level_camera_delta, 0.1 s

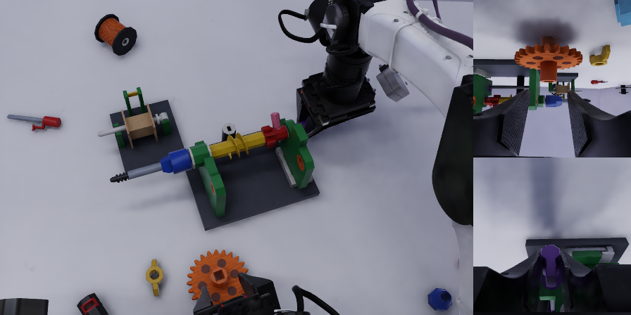R 153 663 413, 5 100 0, 33 -1 -94, 18. L 19 626 136, -19 87 46, -93 -1 -37, 43. Camera 706, 5 88 47, 100 -5 0

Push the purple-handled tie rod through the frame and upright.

R491499497500500501482 L500500500500500500501
